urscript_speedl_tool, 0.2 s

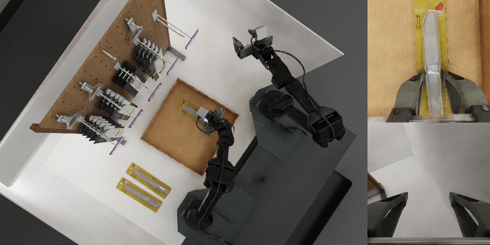R 249 1164 421, -41 56 72, 89 9 44, 68. L 109 1415 91, -36 91 21, 53 1 85, 28. Camera 1436, 0 100 5, 100 0 0

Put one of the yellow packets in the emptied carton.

speedl(in_tool([0.000, 0.000, 0.000, 0.00, 0.00, 0.00]), a=5) # right
rq_move(0) # right
speedl(in_tool([-0.002, -0.001, 0.001, -0.01, 0.03, 0.01]), a=5) # left
rq_move(93) # left
